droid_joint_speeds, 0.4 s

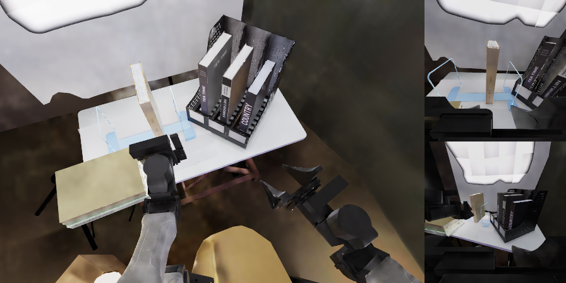R joints 42 79 32 42 -3 0, 304 40 165, 70 71 -8, 72 -70 0, 74. L joints 16 75 25 37 -8 -8, 361 372 116, 89 40 -22, 43 -90 9, 74. Camera 93 168 744, 44 8 -90, 19 -98 0

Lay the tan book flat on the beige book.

[0.00, 0.00, 0.00, 0.00, 0.00, 0.00, 0.00, 0.02, 0.08, 0.04, 0.06, 0.03, 0.02, 0.00]
